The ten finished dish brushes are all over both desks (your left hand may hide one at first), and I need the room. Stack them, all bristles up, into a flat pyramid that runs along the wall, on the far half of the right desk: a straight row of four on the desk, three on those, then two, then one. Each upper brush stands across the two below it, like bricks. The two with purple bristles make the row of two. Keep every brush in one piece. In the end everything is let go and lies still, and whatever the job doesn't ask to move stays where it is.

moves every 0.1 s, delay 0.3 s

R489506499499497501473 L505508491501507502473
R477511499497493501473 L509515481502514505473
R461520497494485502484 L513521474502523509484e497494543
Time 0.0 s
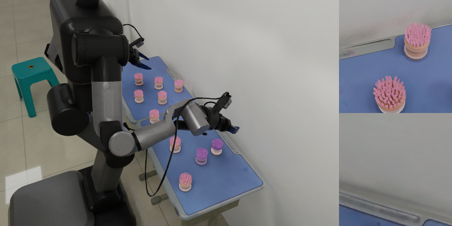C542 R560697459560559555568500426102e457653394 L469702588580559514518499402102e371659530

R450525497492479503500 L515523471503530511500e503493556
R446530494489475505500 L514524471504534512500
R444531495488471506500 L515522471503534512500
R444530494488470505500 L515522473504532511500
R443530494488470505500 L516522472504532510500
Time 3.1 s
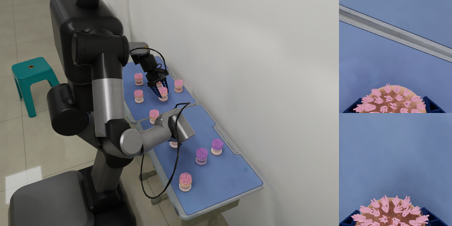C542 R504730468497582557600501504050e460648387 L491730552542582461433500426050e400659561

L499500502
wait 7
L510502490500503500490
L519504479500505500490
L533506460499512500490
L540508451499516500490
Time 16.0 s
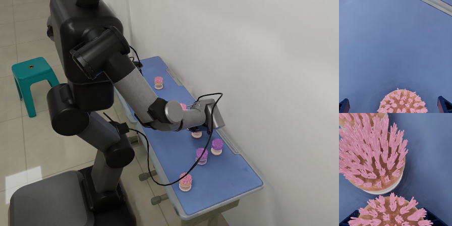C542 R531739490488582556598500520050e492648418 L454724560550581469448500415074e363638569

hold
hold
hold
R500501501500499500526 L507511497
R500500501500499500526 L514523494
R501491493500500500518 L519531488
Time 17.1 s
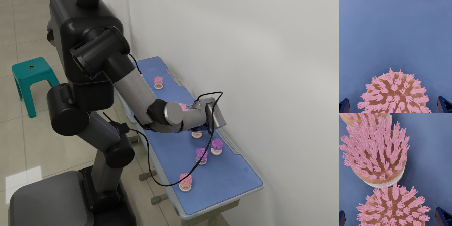C542 R531734487488582556598501520074e490647412 L454737559550582472451500413074e364643565

R482485431499523500500 L499501498500500500476
R481490431499526500500 L499501498500500500489
R477496430499527500500 L500487497499500500489
R476499430499529500500 L501472497499500500489
R474503430499528500500 L506462498
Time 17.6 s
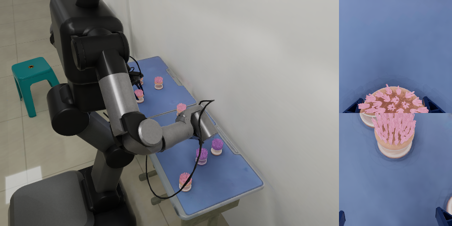C542 R527722458507582557599501488074e473639383 L456739559550582472451501413049e367645564

R473505431499527500500 L509459494
R473508433499524501500 L506475495
R474508437499521501500 L501492499
R480508448499514501500 L498501501
R484507459499508501500
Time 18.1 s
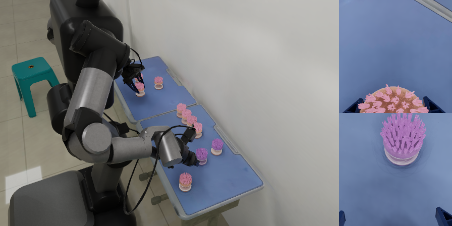C542 R516722425533581547582500442074e442627369 L459724556550581471451500413049e364641566

R493504477499504500500e489497502
R498503490e494502503
R501501497
R502500497
R502500498
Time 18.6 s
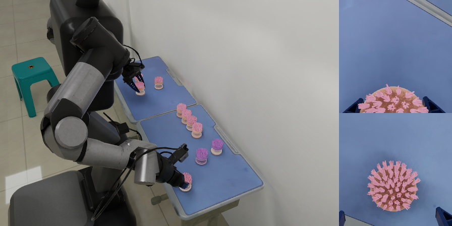C542 R507724407540582541570501429074e430621369 L459724556550582471451500413049e364641567

R501500498
hold
hold
hold
hold
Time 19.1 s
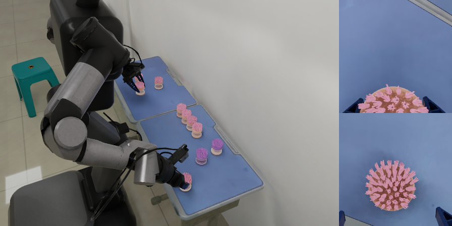C542 R508724406541582540570501429074e430623370 L459724556550582471451500413049e364641567

R506512506 L510498492500502500490
R512524511 L521496484500504500490
R516531517 L538492471500508499490
R518533518 L546491465500511499490
R513524515 L554489460499514498490
R509515511 L554491459499516499490
R504507505500500500464 L556491459499518499490
